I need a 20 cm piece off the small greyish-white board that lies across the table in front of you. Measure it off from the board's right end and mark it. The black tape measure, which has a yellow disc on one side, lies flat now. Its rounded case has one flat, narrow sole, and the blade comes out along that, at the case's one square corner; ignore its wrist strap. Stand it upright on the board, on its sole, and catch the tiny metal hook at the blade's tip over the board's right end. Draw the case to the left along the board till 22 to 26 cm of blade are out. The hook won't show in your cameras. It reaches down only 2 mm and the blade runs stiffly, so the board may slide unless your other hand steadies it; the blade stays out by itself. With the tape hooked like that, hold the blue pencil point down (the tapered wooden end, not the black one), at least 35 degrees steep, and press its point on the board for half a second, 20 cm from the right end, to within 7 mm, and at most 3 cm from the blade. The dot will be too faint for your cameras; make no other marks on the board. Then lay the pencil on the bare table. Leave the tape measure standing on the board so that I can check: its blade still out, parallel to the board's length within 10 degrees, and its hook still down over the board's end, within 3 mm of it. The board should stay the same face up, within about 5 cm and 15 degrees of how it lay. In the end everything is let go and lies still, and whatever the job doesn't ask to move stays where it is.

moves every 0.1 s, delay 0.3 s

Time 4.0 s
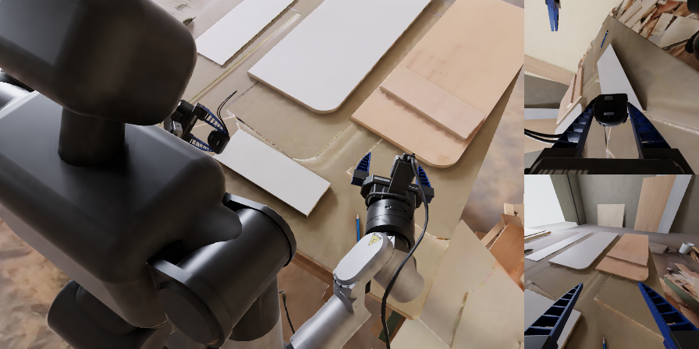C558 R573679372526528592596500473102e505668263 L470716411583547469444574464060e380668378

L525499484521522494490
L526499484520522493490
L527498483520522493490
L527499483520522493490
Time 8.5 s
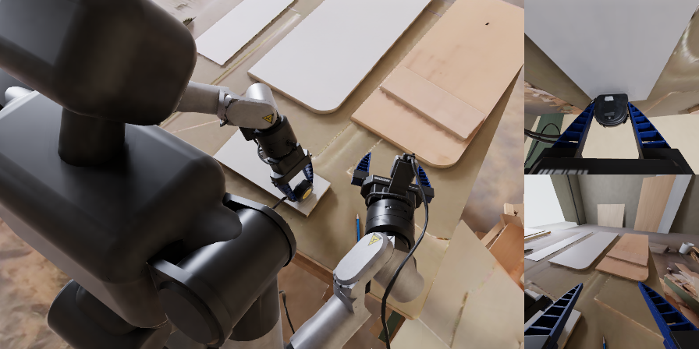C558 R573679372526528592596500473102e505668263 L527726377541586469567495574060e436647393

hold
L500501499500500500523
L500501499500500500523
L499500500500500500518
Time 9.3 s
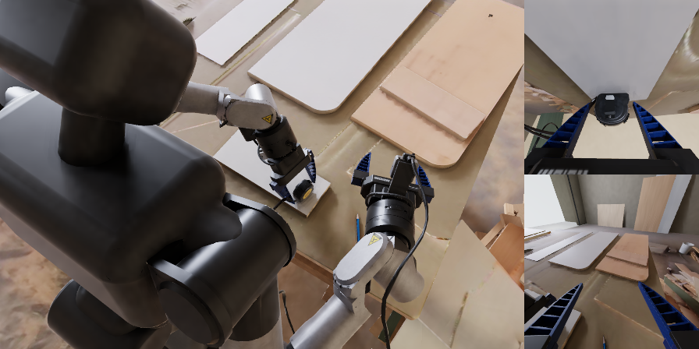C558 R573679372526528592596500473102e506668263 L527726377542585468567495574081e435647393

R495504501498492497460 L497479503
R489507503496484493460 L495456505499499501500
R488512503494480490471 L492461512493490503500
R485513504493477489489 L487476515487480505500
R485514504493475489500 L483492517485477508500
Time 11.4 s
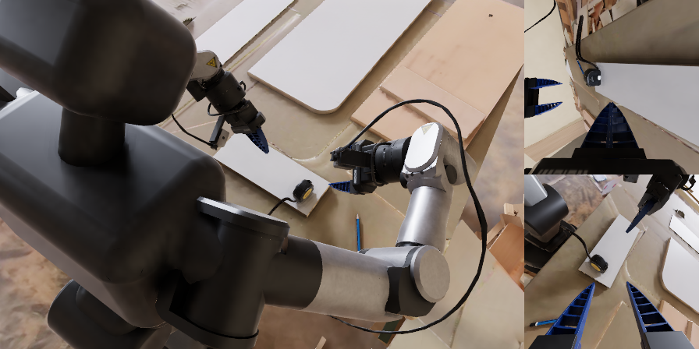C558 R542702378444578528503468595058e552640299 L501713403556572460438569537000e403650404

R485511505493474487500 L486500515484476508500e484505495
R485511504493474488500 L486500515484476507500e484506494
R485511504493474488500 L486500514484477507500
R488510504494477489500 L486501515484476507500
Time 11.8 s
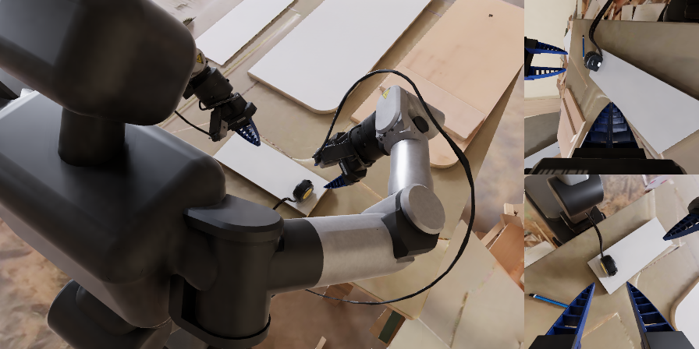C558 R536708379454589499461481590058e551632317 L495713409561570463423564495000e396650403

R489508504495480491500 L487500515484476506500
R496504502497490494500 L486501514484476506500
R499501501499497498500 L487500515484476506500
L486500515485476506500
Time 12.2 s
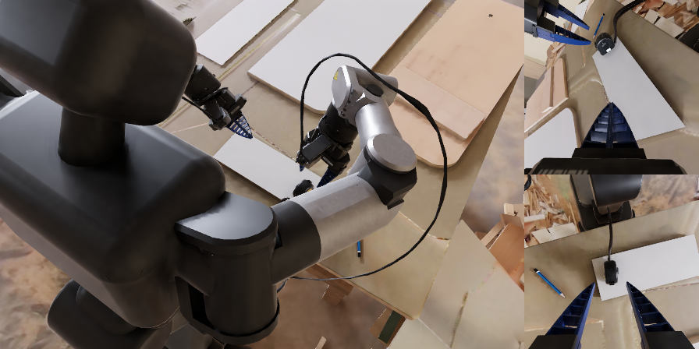C558 R530712380470593479433495574058e545627331 L490713414565569469426551457000e390651402

Re502488502 L486500515485476506500
Re503486503 L486501514485477506500
R507499500 L487500514485477506500e488501495
L489500513487479505500e490502495
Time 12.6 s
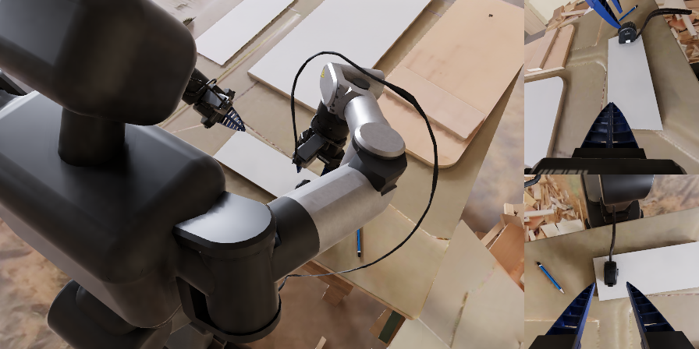C558 R528713380476594474426499567058e541626336 L483714421569568478448526418000e383650400

L491500510489482504500
Re502489502 L495499506495491502500
Re502490502 L499499502
R505499500
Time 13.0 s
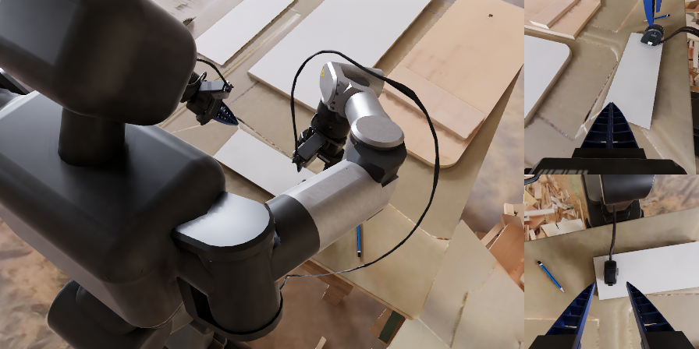C558 R529713380477594474426500567058e542623337 L478714427570570486478502403000e378650399

hold
hold
hold
hold
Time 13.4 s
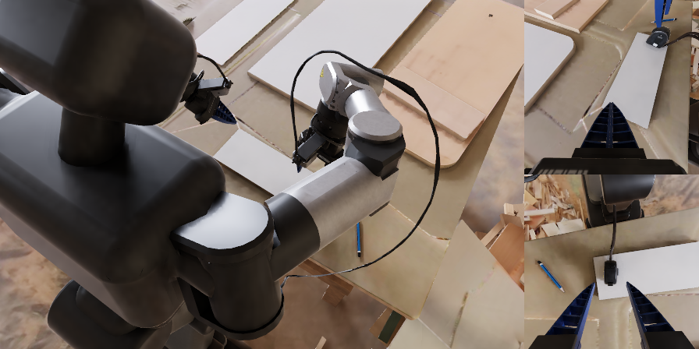C558 R529713380477594474426500567058e542621337 L477715427569571487482500402000e377649399

hold
hold
hold
R496516495501501500492
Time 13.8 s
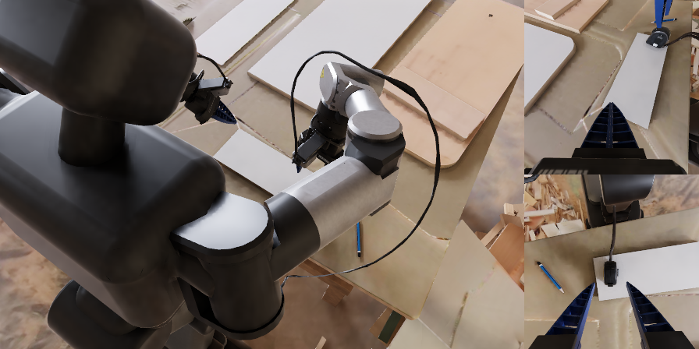C558 R529713380477594474426500567058e542621337 L477714427570571487482500402000e377649399

R491533490501503500492
R490535485
R491528489499502501500
R494515495499501500460
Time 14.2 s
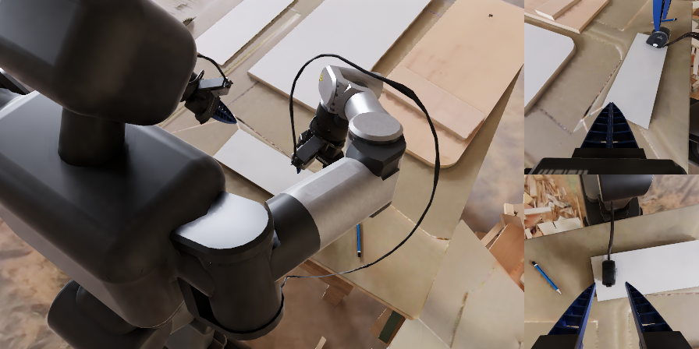C558 R528717380477594476427499568052e542622337 L477714428570571487482500402000e377649399

R498506496499500500460
R499501499500500500465
R499501499500500500470
R499501499500500500470
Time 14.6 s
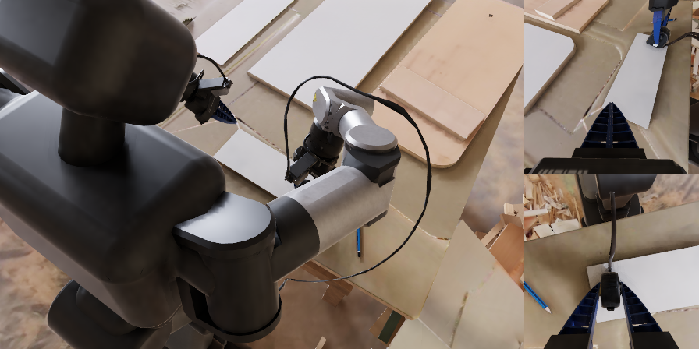C558 R525726377476594476428500570033e541627335 L477714428570571487482500402000e377649399

R500501499500500500470
R500490498500505500490
R500480498500510501490
R501484499500518502490e516484488
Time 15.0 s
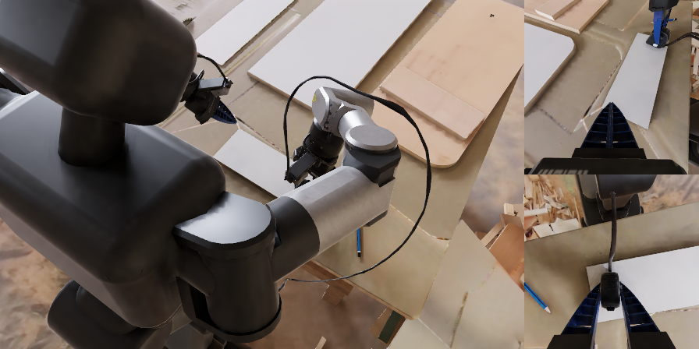C558 R525726377476594476428499570031e542627335 L477714428570571487482500402000e377649399

R502493500500525501490e515488485
R506499496500526500490
R502499496500527502490
R501499496500527503490
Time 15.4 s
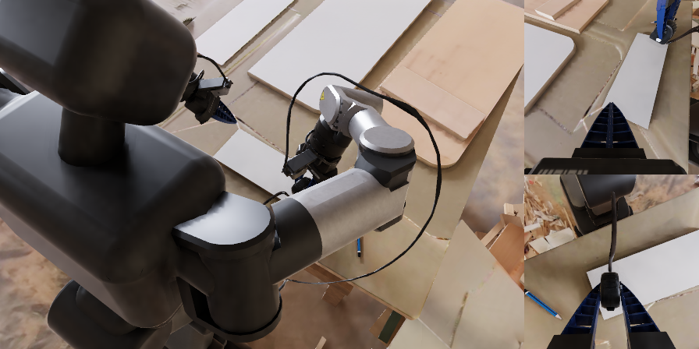C558 R525721376470594482445499584031e547623330 L477714428570571487482500402000e377649399

R501499497500527502490
R501499496500528502490
R501499496500527502490
R502499494500527502490
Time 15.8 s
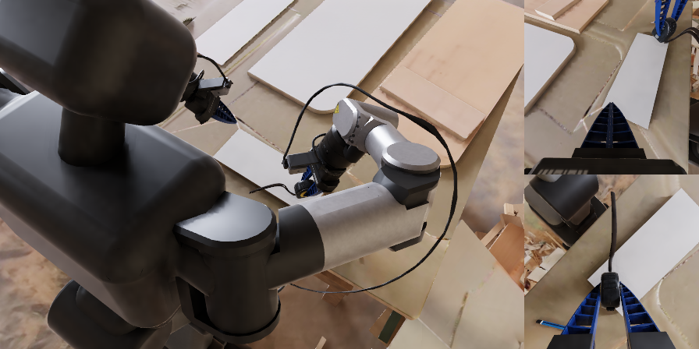C558 R527721375463593496484499599031e553621321 L477714428570571487482500402000e377649399

R502499495500527502490
R502500495500525502490e507498475 L502515499
R501500495500524502490e506499477 L505530498
R499506497500518502490 L505534496
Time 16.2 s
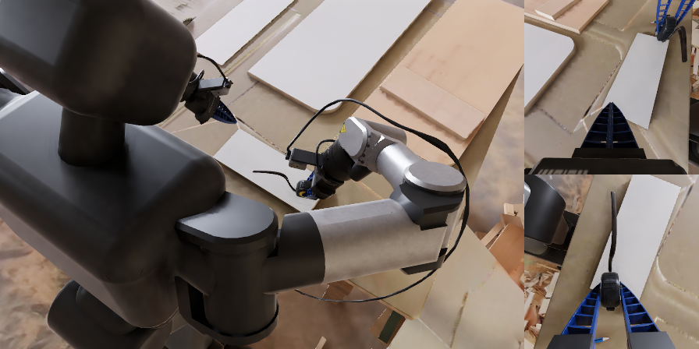C558 R527720375463592512528499596031e558619311 L477714428570571487482500402000e378650399

R499513498500510501490 L504529497
R499510498500505500490 L503516499
R498504499 L501505499
hold
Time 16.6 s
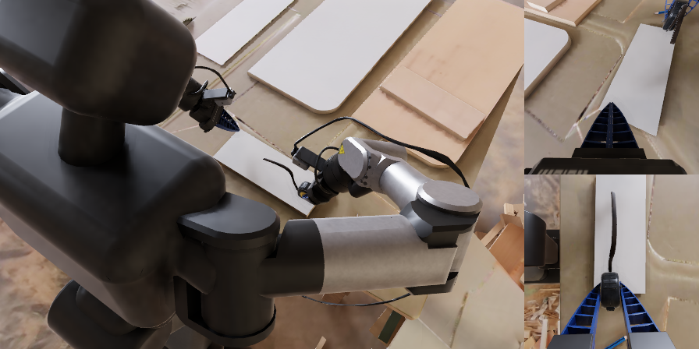C558 R529722373466591523556500583031e560618304 L479725427570571488482501402000e381654397

hold
hold
L501502500
L501506500
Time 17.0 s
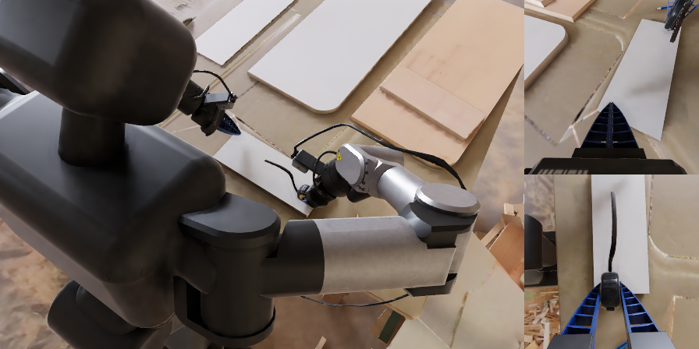C558 R528724373467591524558500581031e560619304 L480727427570571488482500402000e383655396

L501508500
L501508500
L501506500
L501503500
L500504500
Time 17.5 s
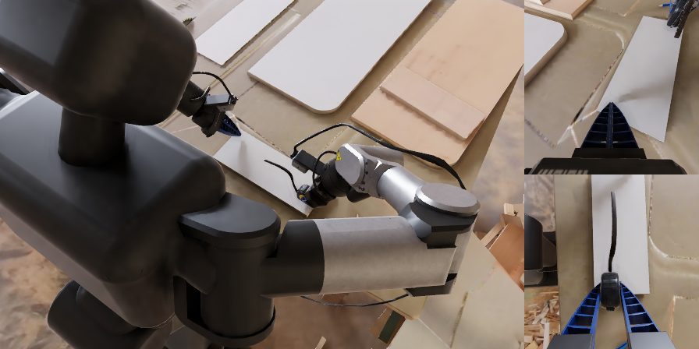C558 R528724373467591524558500581031e560619304 L480729427570571488482500402000e385656396

L499504499
L498505499
L498505499
L498505498
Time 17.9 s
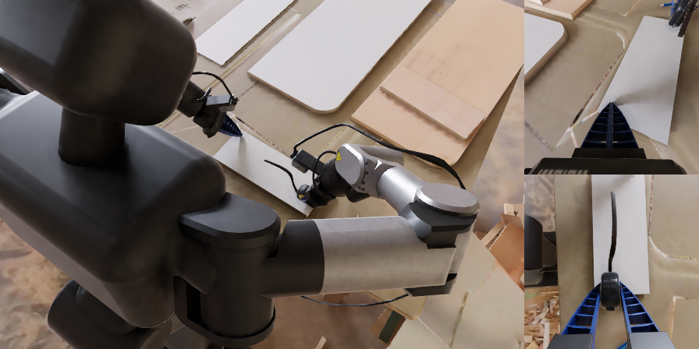C558 R528724373467591524558500581031e560619304 L481730428570570488482500402000e386656396

L497504498
L497504498
L497505498
L497505498
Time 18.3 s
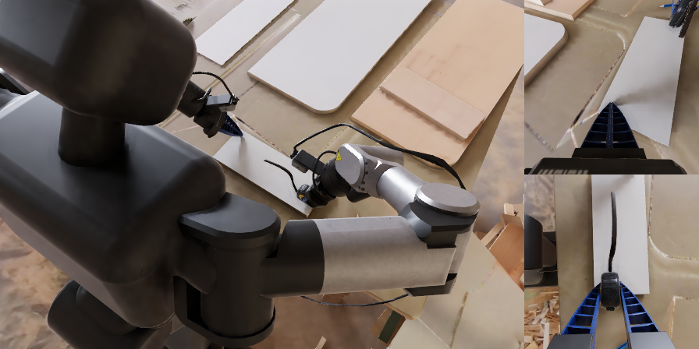C558 R528724373467591524558500581031e560619304 L481730428570570488482501402000e386657396

L497505498
L497505498
R500502500 L497505498
R500504499 L497505498
R501506499 L497505498
R502508498 L497505498
R501509498 L497505498
R501509498 L497505498
R500500500 L497505498
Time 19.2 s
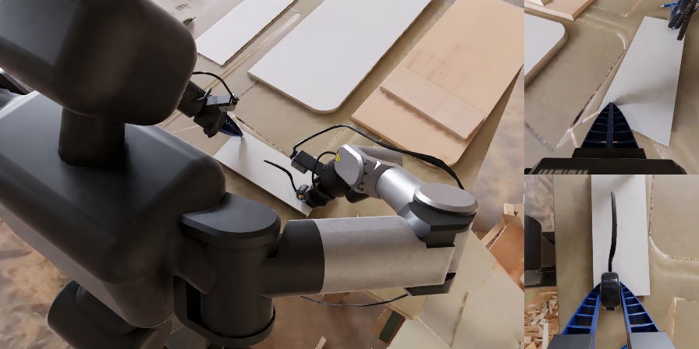C558 R528725373467591524558499582031e560620304 L481730428570570488482501402000e386657396

R500500500500500500490 L497505498
L497505498
L497505498
L497505498
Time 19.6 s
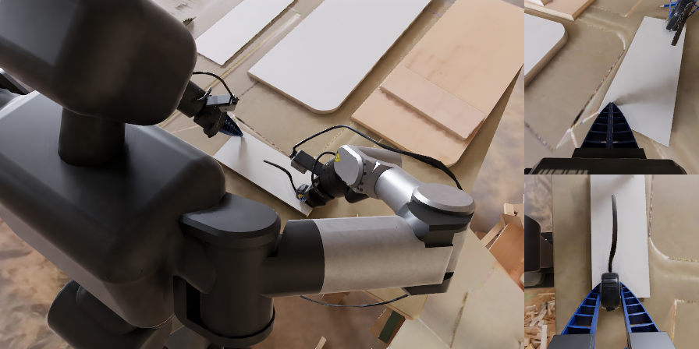C558 R528726374466591525558499582031e560621305 L481730428570570488482501402000e386657396

R500501498 L497505498
R499501497498500500490 L497505498
R496501500499499501490 L497505498
R492501504 L497505498
R488501507501500501490 L497505498
R485500508 L497505498
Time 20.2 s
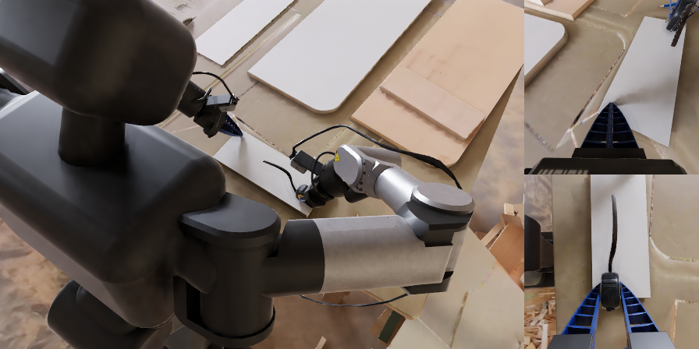C558 R527726374466591524558500582031e559621305 L481730428570570488482501402000e386657396

R500500500 L497505498
R500500500500500500490 L497505498
R504501499 L497505498
L497505498
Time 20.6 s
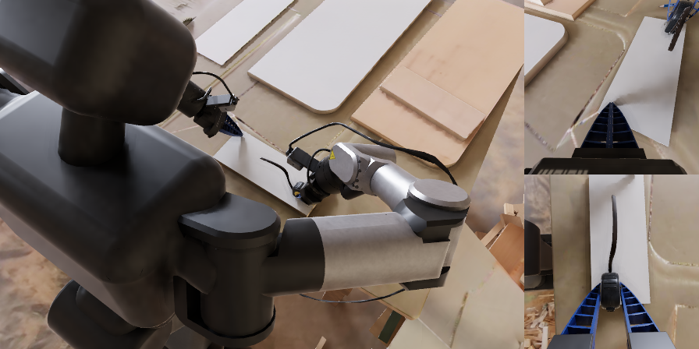C558 R524726376466591525557499582031e559621307 L481730428570570488482501402000e386657396

L497505498
L497505498
R498500500501500501490 L497505498
R497499502502500503490 L497505498
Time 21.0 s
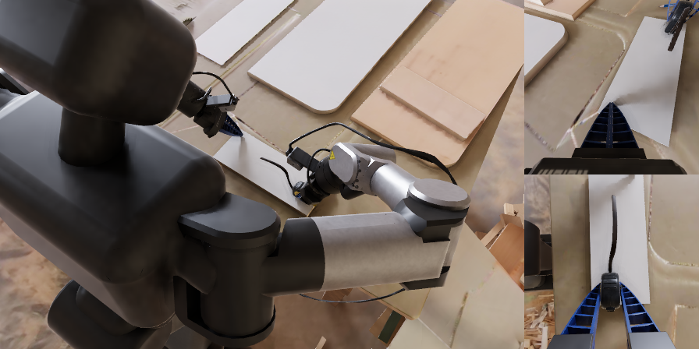C558 R525726376466591525558499581031e559621307 L481730428570570488482501402000e386657396

R495499503502500503490 L497505498
R496499505501500502490 L497505498
R492499507501499502490 L497505498
R489499509502500503490 L497505498
R485498511501500503490 L497505498
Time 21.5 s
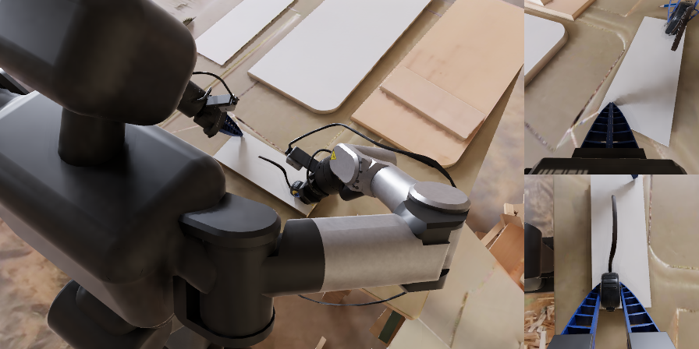C558 R523726377464589527558499581031e559622306 L481730428570570488482501402000e386657396

R482498512501499502490 L497505498
R479498515 L497505498
R477498517501500501490 L497505498
R474498519 L497505498
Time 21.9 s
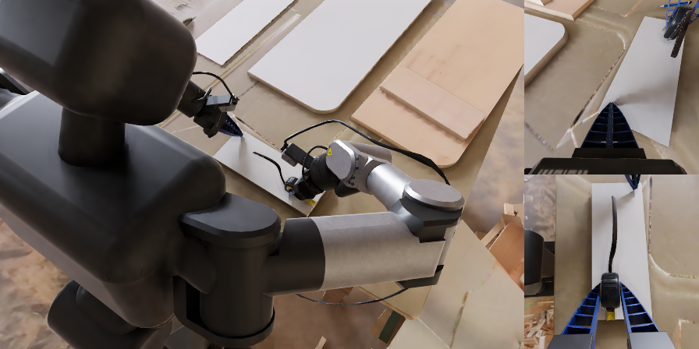C558 R519726380461588527558500582031e558624309 L481730428570570488482501402000e386657396

R474499519501499502490 L497505498
R473499519e490512514 L497505498
R473499519501500501490e489512514 L497505498
R471498520 L497505498
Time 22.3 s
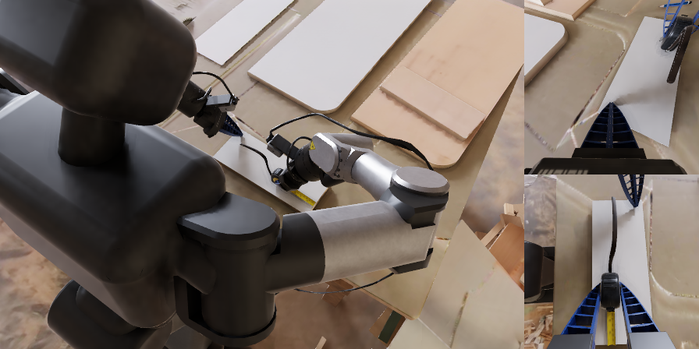C558 R509725387459587528557500582031e555626315 L481730428570570488482501402000e386657396

R472499519501500502490 L497505498
R472499520 L497505498
R472500520501500502490 L497505498
R473499519 L497505498
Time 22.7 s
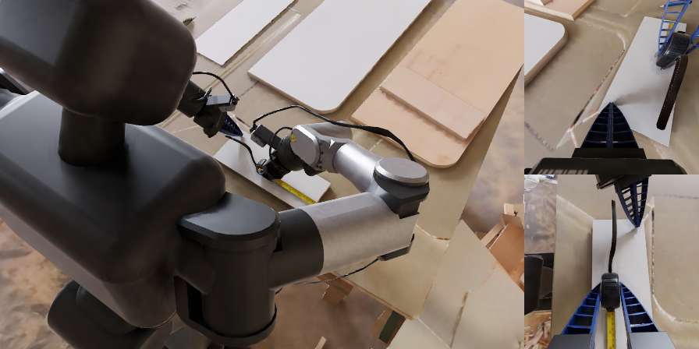C558 R498725395458586529557500582031e550630322 L481730428570570488482501402000e386657396

R475499518502500501490 L497505498
R476499517 L497505498
R478499516 L497505498
R482499513501500501490 L497505498
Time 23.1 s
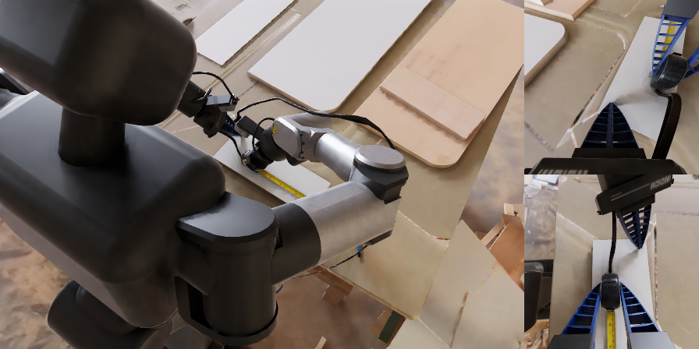C558 R487725402456585530557501582031e544632329 L481730428570570488482501402000e386657396

R486499511e489508506 L497505498
R490499508e492507503 L497505498
R492499506 L497505498
R496500503 L497505498
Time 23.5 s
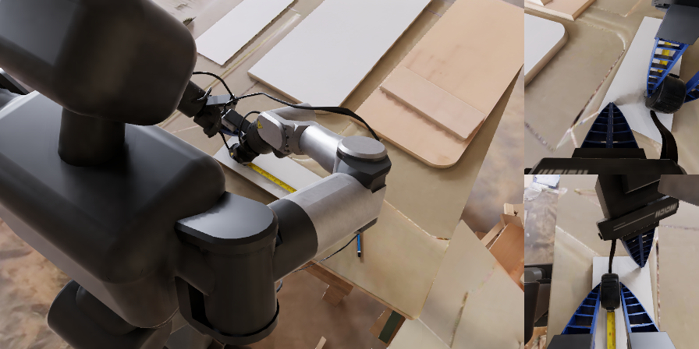C558 R479725408456584531557500582031e538634334 L481730428570570488482501402000e386657396

L497505498
L497505498
L497505498
L497505498
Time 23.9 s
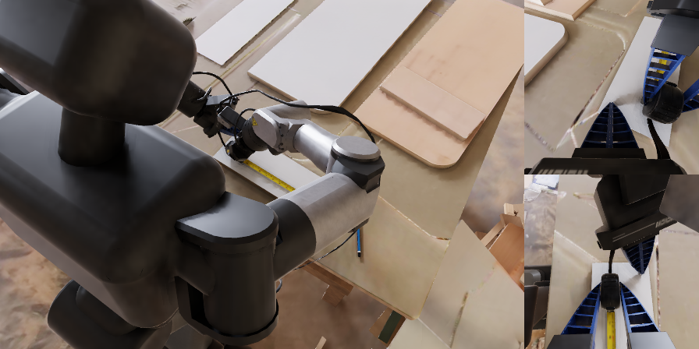C558 R477725409456584531557500582031e536636335 L481730428570570488482501402000e386657396

L497505498
L497505498
L497505498
R500502500 L497505498
R500505499 L497505498
R500506499 L497505498
R500507499 L497505498
R500500500 L497505498
R500500500 L497505498
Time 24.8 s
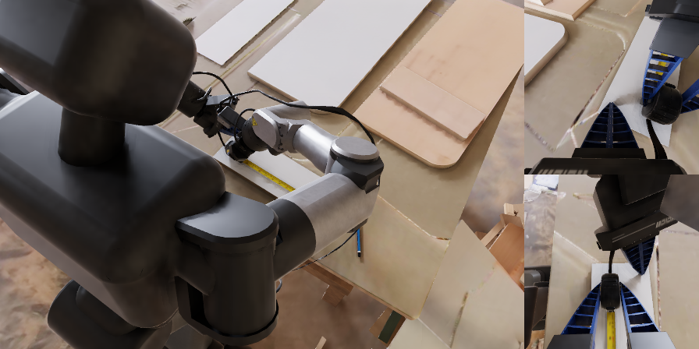C558 R477726410455584531557500582031e536636336 L481730428570570488482501402000e386657396

L497505498
L497505498
R501501500501500500528 L497505498
R501501500501500500528 L497504498
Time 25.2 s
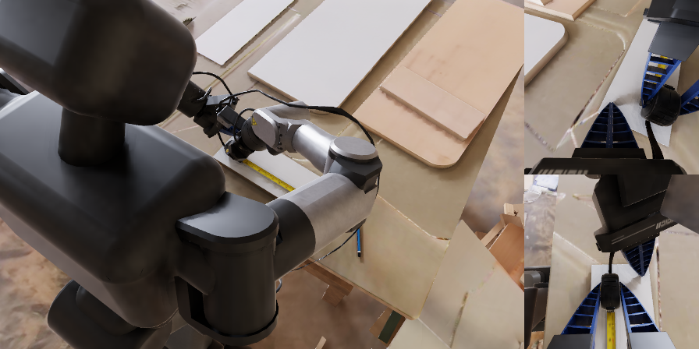C558 R476726410455584531557500582031e535636336 L481730428570570488482501402000e386657396

R501501499500500500522 L497504498
R501501499500500500505 L497504498
L497504498
L497505498
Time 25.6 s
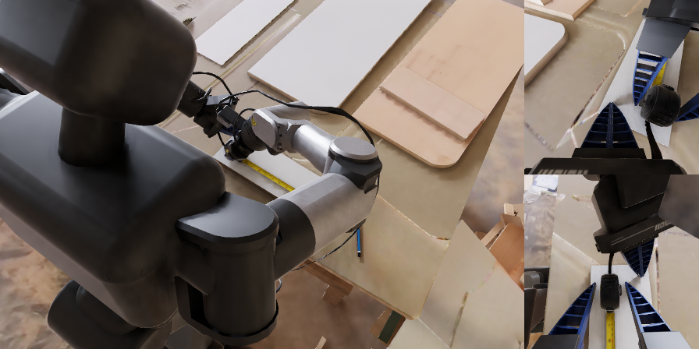C558 R476726411455583532557499582055e535636336 L481730428570570488482501402000e386657396

L497505498
L497505498
L497505498
L497505498
L497505498
L497505498
L497505498
L497505498
L497505498
R507480495 L492486500
R513460490 L487467501
R527463483501489498500 L479457513
R535476474502478497500 L472458520
R542493470501476497470 L467461526
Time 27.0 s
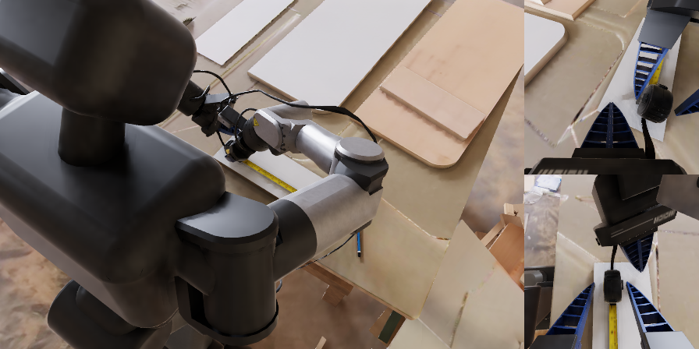C558 R478721408455584531558500582058e539634334 L479726428570571487483499402000e383655397

R541503468501474497470 L466463528
R543508468501474496483e507507485 L471471524
R543507468501474496500e505506488 L478477520e492491501
R540507469501474497500 L489488509e497498499
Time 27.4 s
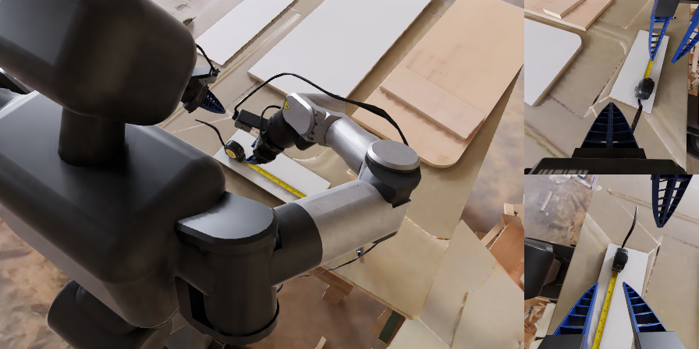C558 R492714397450585517526496596038e547628327 L467709436570571487482500402000e373646400

R541508468501474497500 L497496504
R541507468501474497500
R542507467500474496500
R542508467500474496500
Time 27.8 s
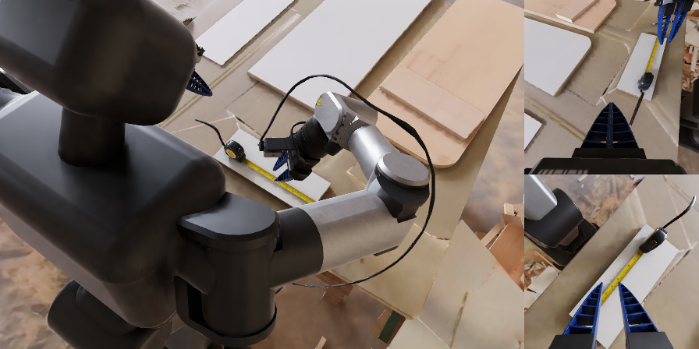C558 R510717382452588498483493598028e550629323 L460701442570571488482500402000e370642401

R542507468501473496500
R542507468501473496500
R541507468501473496500
R541507467501473496500e508488492
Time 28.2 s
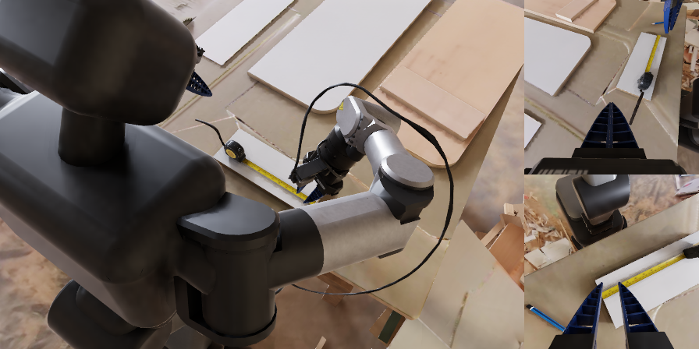C558 R527721368461590481443493582028e551628321 L460701442570571488482500402000e370642401

R541507465501473496500e510486489
R542506467501473495500
R539506468501473496500
R531505473501478497500
